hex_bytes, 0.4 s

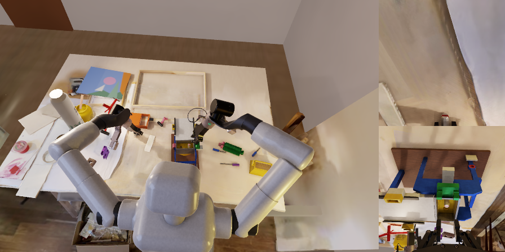R 47 934 578, -39 92 1, 5 3 -100, 21. L -277 1135 736, 19 96 19, -92 11 39, 22. Camera 1152, 2 82 57, 100 -3 0

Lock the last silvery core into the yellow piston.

800800800800800800B197FB7EF80F80180880EFFF
